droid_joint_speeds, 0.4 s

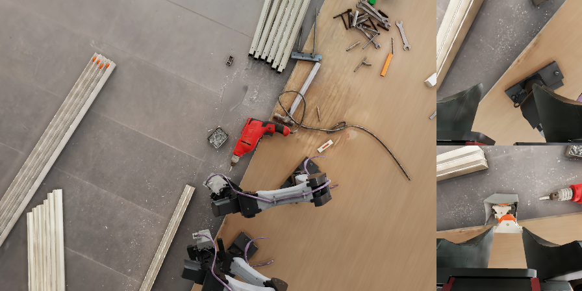R joints 54 91 78 -54 17 47, 225 34 156, 45 12 -88, 8 -99 -9, 49. L joints 23 52 58 -84 21 57, 130 251 179, 33 -25 -91, -59 -81 1, 87. Camera 340 -57 1449, 3 -3 -100, -75 -66 0

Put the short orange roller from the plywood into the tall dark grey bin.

[0.02, 0.11, -0.10, 0.16, 0.00, 0.00, 0.58, 0.00, 0.00, 0.00, 0.00, 0.00, 0.00, 0.00]
